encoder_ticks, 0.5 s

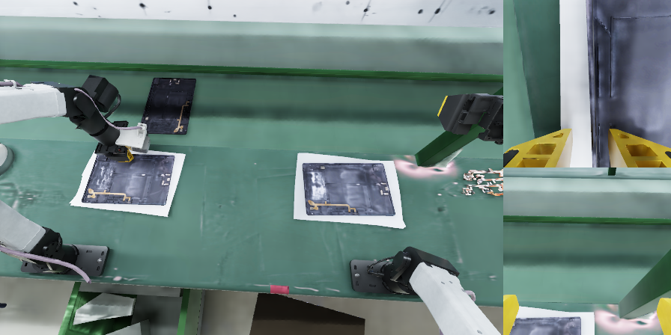R joints -18 51 65 -47 -14 -11, 272 -444 318, 85 -1 -53, 0 -100 2, 94. L joints -11 105 62 -46 10 81, 304 316 16, -1 -16 -99, -100 2 1, 23. Camera -18 -70 653, 41 3 -91, 5 -100 -1
1840,2624,2782,1510,1884,1925,94,1927,3246,2754,1526,2162,2966,23

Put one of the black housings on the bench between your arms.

1840,2624,2782,1510,1884,1925,94,1928,3245,2757,1522,2163,2966,0
